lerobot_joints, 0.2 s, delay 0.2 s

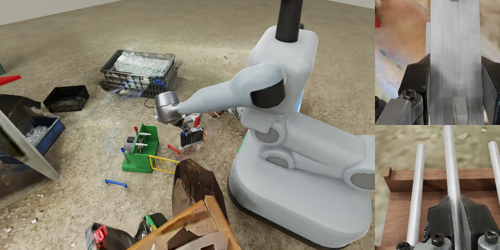R joints -80 52 -8 79 56 24 38, 337 -406 48, 74 -36 -57, -44 -90 1, 8. L joints -2 -75 88 -55 -28 -17 50, 373 -29 108, -36 -44 -82, -77 64 0, 29. Camera -36 773 1090, 34 -62 -71, -88 -48 0
{"right_j1.pos": -80.0, "right_j2.pos": 51.9, "right_j3.pos": -8.2, "right_j4.pos": 79.0, "right_j5.pos": 55.9, "right_j6.pos": 24.1, "right_j7.pos": 38.1, "right_grip.pos": 8, "left_j1.pos": -2.4, "left_j2.pos": -74.5, "left_j3.pos": 88.4, "left_j4.pos": -55.4, "left_j5.pos": -27.9, "left_j6.pos": -16.7, "left_j7.pos": 50.3, "left_grip.pos": 29}

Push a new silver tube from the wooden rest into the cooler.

{"right_j1.pos": -82.1, "right_j2.pos": 49.1, "right_j3.pos": -9.6, "right_j4.pos": 81.9, "right_j5.pos": 54.2, "right_j6.pos": 24.2, "right_j7.pos": 35.5, "right_grip.pos": 2, "left_j1.pos": -2.4, "left_j2.pos": -74.6, "left_j3.pos": 88.5, "left_j4.pos": -55.2, "left_j5.pos": -27.9, "left_j6.pos": -16.7, "left_j7.pos": 50.4, "left_grip.pos": 0}
